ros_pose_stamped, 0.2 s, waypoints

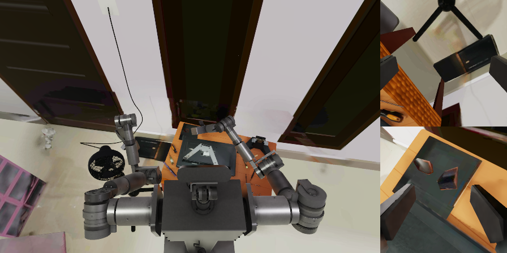R 608 2 86, 46 38 -80, 34 -91 -24, 49. L 458 411 117, -1 -1 -100, 68 73 -2, 80. Camera -198 27 1380, 54 2 -84, 0 -100 -2
right_pose: {position: {x: 0.6080, y: 0.0021, z: 0.0856}, orientation: {x: -0.940, y: -0.133, z: -0.267, w: 0.166}}
right_gripper: {position: 0.0494}
left_pose: {position: {x: 0.4579, y: 0.4108, z: 0.1173}, orientation: {x: -0.367, y: -0.930, z: 0.008, w: 0.001}}
left_gripper: {position: 0.0800}

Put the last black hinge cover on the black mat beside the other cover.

finished: true
